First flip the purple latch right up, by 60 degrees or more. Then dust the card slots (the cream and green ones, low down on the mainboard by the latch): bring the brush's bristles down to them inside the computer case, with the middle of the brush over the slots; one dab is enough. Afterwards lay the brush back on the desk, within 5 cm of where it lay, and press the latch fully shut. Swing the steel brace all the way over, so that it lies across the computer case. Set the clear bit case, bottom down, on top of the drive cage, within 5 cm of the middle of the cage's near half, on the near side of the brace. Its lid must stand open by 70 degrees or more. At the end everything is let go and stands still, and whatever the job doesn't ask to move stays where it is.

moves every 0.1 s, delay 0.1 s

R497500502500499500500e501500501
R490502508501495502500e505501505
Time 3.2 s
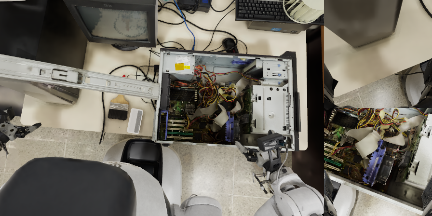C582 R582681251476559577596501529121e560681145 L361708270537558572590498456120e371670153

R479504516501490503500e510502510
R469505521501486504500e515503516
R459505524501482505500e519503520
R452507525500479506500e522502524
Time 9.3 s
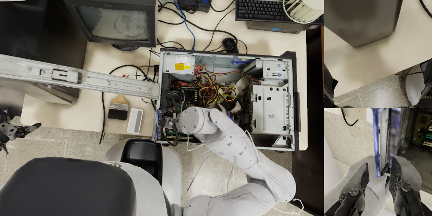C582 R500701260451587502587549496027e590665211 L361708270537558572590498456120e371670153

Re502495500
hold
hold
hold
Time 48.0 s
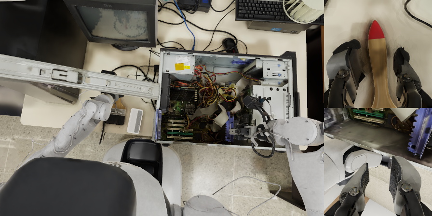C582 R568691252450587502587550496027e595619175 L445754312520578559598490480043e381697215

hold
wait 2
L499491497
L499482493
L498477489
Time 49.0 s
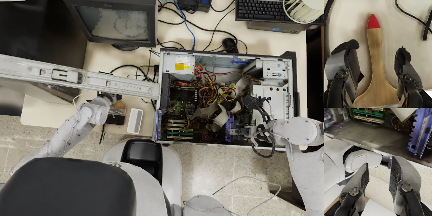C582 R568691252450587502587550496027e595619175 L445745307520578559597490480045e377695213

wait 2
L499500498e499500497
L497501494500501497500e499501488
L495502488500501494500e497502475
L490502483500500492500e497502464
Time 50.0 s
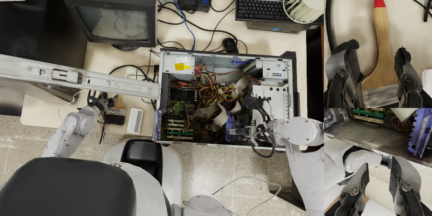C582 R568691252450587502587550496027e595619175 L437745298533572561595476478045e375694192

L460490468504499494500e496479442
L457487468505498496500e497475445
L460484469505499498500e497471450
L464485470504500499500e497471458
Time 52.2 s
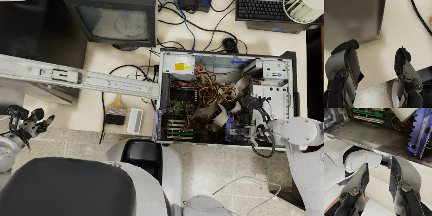C582 R568691252450587502587550496027e595619175 L372718272537559572592490461045e365663152

L469472495503505506500e493486498
L481482497502503504500e496491499
L491493498e498496499
L498499499
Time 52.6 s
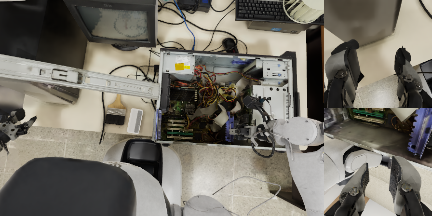C582 R568691252450587502587550496027e595619175 L361708271537558573590498456045e362657151

hold
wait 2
R496501501e501502501
R486507505500501502500e503509503
R471513511500503505500e506519508
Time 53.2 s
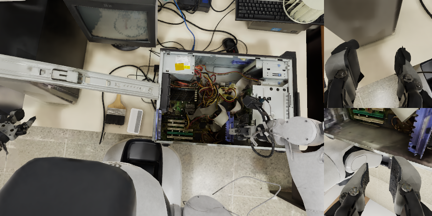C582 R567691253450587502587550495027e596620176 L361708270537558573590498456045e362657151

R456518515499504507500e507528513
R443519518499503507500e508534519
R433519518498502506500e506537526
R427516516498501505500e504537532
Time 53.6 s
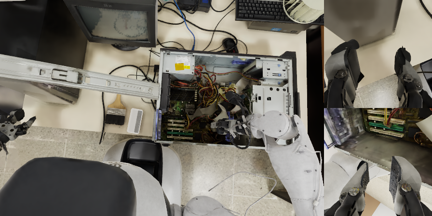C582 R549699259444583504582556488027e598631182 L361708270537558573590498456045e362657151

R424512512499498503500e501535536
R426509507500496500500e497531540
R430506501501495498500e494527541
R438503496502495496500e492521540
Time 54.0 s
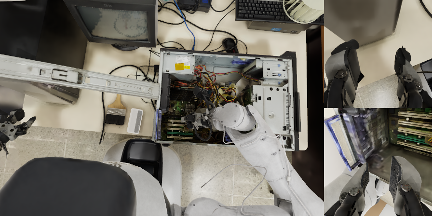C582 R520705264443582503581557487027e598644196 L361708270537558573590498456045e362657151

R449501493503494495500e490515537
R460500492503494495500e490510532
R472499493503495495500e492506525
R483499495502497497500e495503515
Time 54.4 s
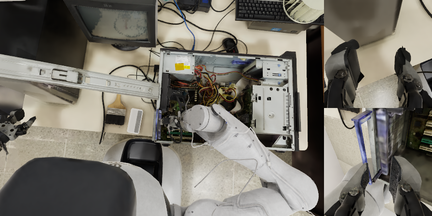C582 R501706261449586502586551494027e595651210 L361708270537558572590498456045e362657151

R493499498e498501506
hold
hold
hold
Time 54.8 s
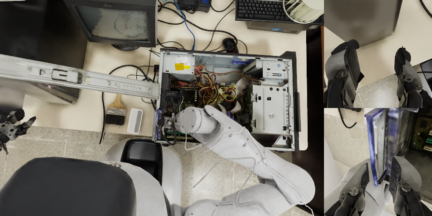C582 R498706261450587502587550496027e593652213 L361708270537558572590498456045e362657151

hold
R497505500
R494510500
R492514499
R494513500
R502507499500500504500
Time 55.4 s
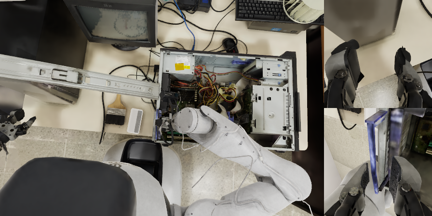C582 R496709261450587502587550496027e593653214 L361708270537558572590498456045e362657151

R509503499501500508500
R512503500500501506500
R511504500499501505500e506491485
R509504500500501506500
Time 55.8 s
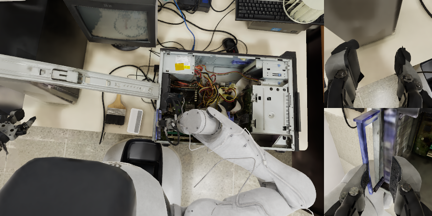C582 R498710260442582502582558497027e595652209 L361708270537558572590498456045e362657151

R511505501500501506500
R510505501500501505500
R509506500499501504500
R507506499499501504500
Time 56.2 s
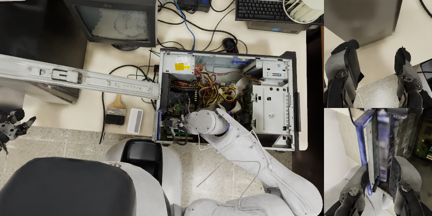C582 R501711261435576503576565498027e596649204 L361708270537558572590498456045e362657151

R506506499499501503500
R505506499500501503500
R504505500500500503500
R505505500499500503500
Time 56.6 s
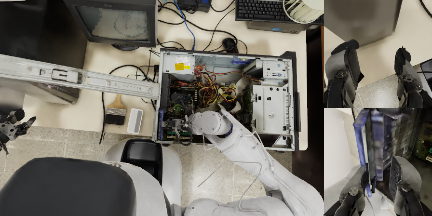C582 R502713260431573503573569498027e597649201 L361708270537558572590498456045e362657151

R504504500
R504504500500501502500
R503504499
R504505499499501502500
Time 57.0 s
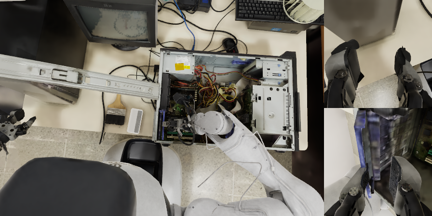C582 R503714260429570503570571498027e597649200 L361708270537558572590498456045e362657151

R503505500499500503500
R503506500500500503500
R503505500500500503500
R503505499500501503500
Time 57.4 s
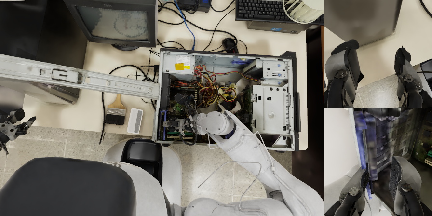C582 R504715260426567503567574498027e597649199 L361708270537558572590498456045e362657151

R504505499
R504505499499500501500
R502503500
R501502500
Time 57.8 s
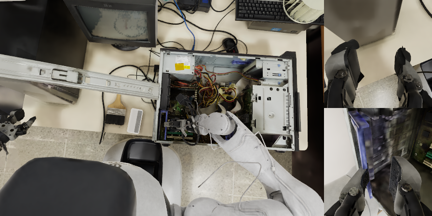C582 R505716260424565503565576498027e597649199 L361708270537558572590498456045e362657151

hold
hold
R501502500
R502503500
R503503500
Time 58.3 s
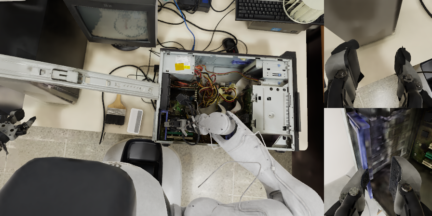C582 R505717260424565503565576498027e597649199 L361708270537558572590498456045e362657151

R503503500
R503504500
R503504500
R504505500
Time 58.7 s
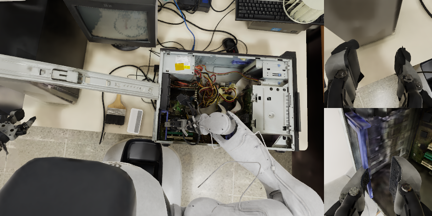C582 R506717260423564503564577498027e597649199 L361708270537558572590498456045e362657151

R505506500
R500500500500500500500
hold
hold
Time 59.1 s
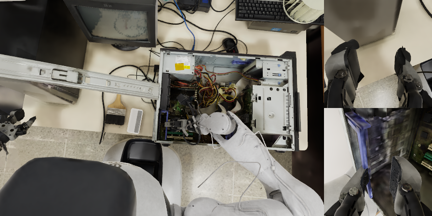C582 R506717260423564503564577498028e597649199 L361708270537558572590498456045e362657151

hold
R500496500
R499492500
R504484500
R510479500
R510472502501500500521
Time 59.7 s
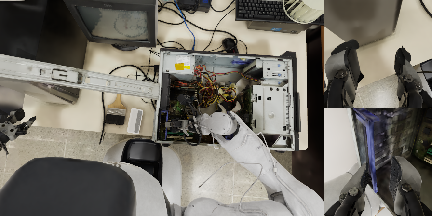C582 R507714260423564502564577498028e598647197 L361708270537558572590498456045e362657151

R506465502501500500521
R502476502501500500513
R500492502
hold
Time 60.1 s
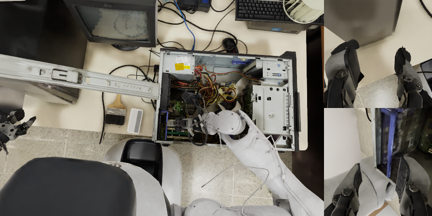C582 R509704260423564503564577498047e598644194 L361708270537558572590498456045e362657151

hold
R498499500502499500500e500500501
R492499503505496499500e499503506
R484499506510491497500e498506515
R475498510515487495500e496508524
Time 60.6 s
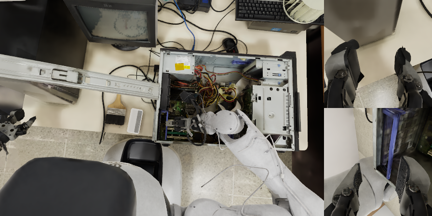C582 R507704261425566503566575504047e598645197 L361708270537558572590498456045e362657151

R469495513520484493500e494508530
R464492515525481492500e492506536
R459488517528479492500e489502541
R455483517531477491500e485496546
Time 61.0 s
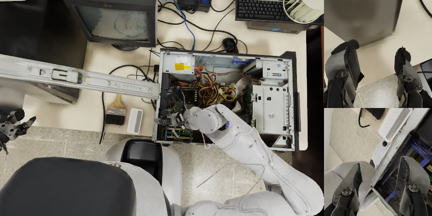C582 R495703267431572507568560541047e595647209 L361708270537558572590498456045e362657151

R452478517535475490500e482490548
R451474514537474490500e479483548
R451471510537474490500e476476545
R452470504537474490500e474471542
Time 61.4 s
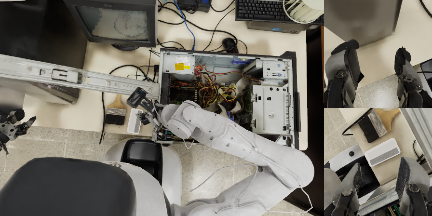C582 R476695274438575523552518584047e588643228 L361708270537558572590498456045e362657151

R454470499536474491500e472467536
R458473494534475492500e472465530
R463477490531477492500e473466524
R469482487526479492500e475468518
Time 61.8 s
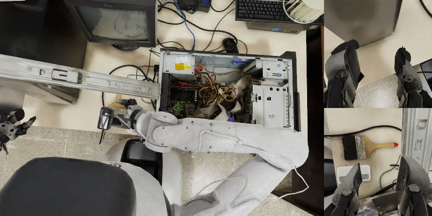C582 R456682274435566538514461591047e576629243 L361708270537558572590498456045e362657151

R475486487521483494500e479473513
R483491489515487496500e484479508
R491496492509492497500e491487504
R497499497504497498500e496495502
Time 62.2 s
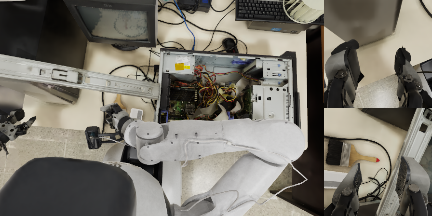C582 R449678270432561540496442581047e569621247 L361708270537558572590498456045e362657151

hold
hold
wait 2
Re501501500
R499500502501500501500e501505501
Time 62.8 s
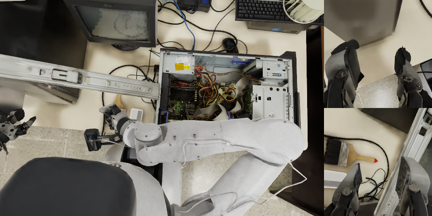C582 R449678269432561541494440580047e568620247 L361708270537558572590498456045e362657151

R498501505502500502500e502511501
R498503508503500503500e503517502
R498504511504501503500e504522502
R499506513505502503500e504527501
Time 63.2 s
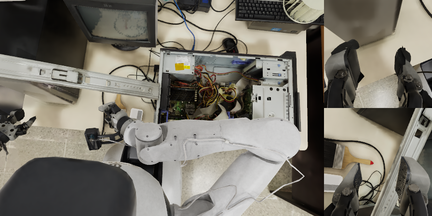C582 R448678272430557543496436577047e569625248 L361708270537558572590498456045e362657151

R499507514506502504500e504530500
R500508515506503505500e505533498
R502510515507504505500e505536496
R504512515507504504500e505538493
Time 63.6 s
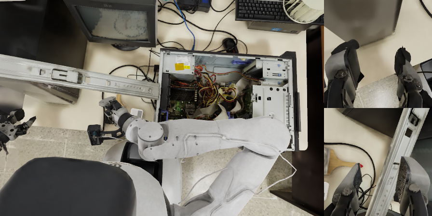C582 R447680278428547551502428569047e570637248 L361708270537558572590498456045e362657151

R506514515507505503500e505538490
R508515514507506503500e505538488
R510517512507506503500e505537485
R512518511507507502500e505536483
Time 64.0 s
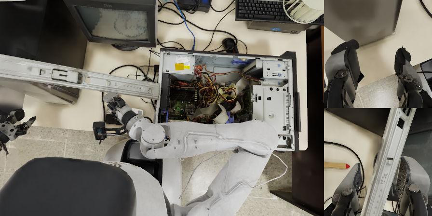C582 R449684284430536561510420559047e572652244 L361708270537558572590498456045e362657151

R514519508507507501500e504534481
R514519505507506501500e504532479
R515519503506507500500e504529479
R515518501505507499500e502526479
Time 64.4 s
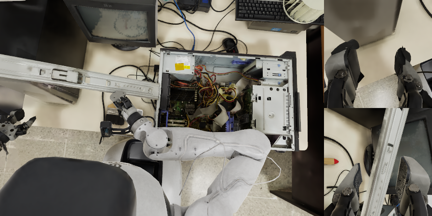C582 R454690287435526571516413546047e573665237 L361708270537558572590498456045e362657151

R513517499505505499500e502522480
R512516498505505499500e502518481
R511514497504504499500e502515483
R509512497502503499500e502512486
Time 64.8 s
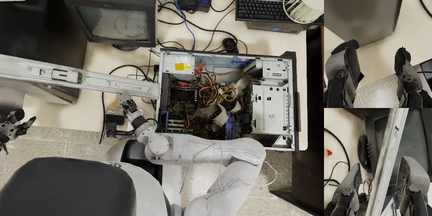C582 R459695287441520578518409537047e574673229 L361708270537558572590498456045e362657151

R508509498502503499500e501508489
R505506499e500505494
R503504500e500502497
R502502501
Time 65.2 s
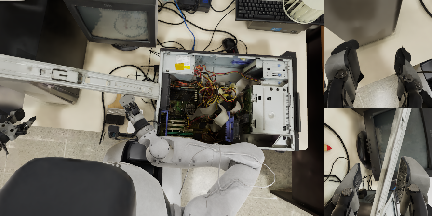C582 R461697286443519580518408534047e575676226 L361708270537558572590498456045e362657151

hold
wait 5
R498499506
R497499512
R496498514
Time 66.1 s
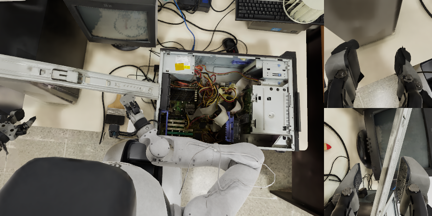C582 R461698288443519580518408534047e574677226 L361708270537558572590498456045e362657151

R496498514
R496498515
R496498515
R496498514
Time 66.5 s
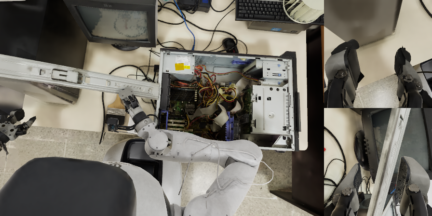C582 R460697293443519580518408534047e573676228 L361708270537558572590498456045e362657151

R499495508500501502500
R502492503500501505500
R503491500499501506500
R504491499499502506500
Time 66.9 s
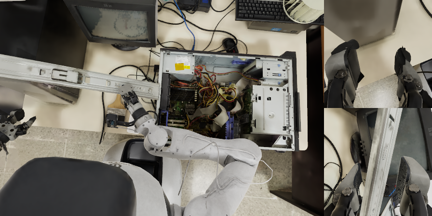C582 R460695297444516581523409534047e572676229 L361708270537558572590498456045e362657151

R505488498499502508500
R506488498499502510500
R509484499500502512493
R511480500500502513492
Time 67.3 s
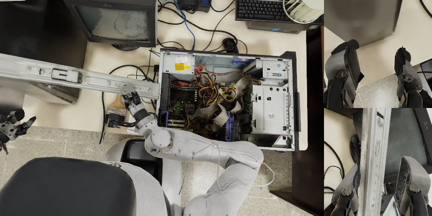C582 R462692296444511582534413535048e574677226 L361708270537558572590498456045e362657151

R515477500500503516489
R519475500500505519493
R521476500499505520495
R522477500498505519500
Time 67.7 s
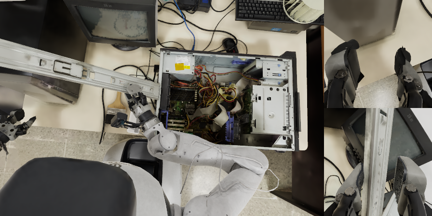C582 R468684295447500585556425535039e578677221 L361708270537558572590498456045e362657151

R524479500499506519500
R524480500499505520500
R521487500499504516500
R518491500499503511500e504505482
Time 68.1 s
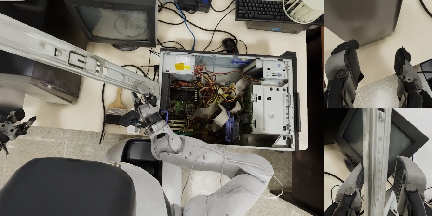C582 R477677295454489588576444533039e581677215 L361708270537558572590498456045e362657151

R516494500498503510500e503506481
R516496500498503509500
R515498500498502509500
R516500500497502510500
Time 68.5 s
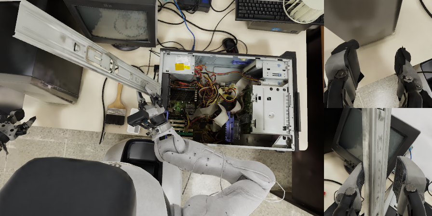C582 R483675295458485590584457532038e582678208 L361708270537558572590498456045e362657151

R517501500497503510500e501506480
R515502500498503509500e499508479
R516504500497503509500
R516506500496502510500
